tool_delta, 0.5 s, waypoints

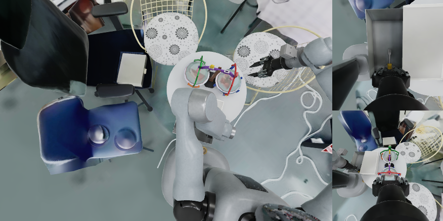R 419 872 304, -40 91 9, 25 1 97, 44. L 260 1121 12, 4 100 -1, 31 0 95, 19. Camera 1141, 0 99 12, 100 0 0

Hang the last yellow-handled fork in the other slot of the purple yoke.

R500500500500500500501 L498501457500499500481
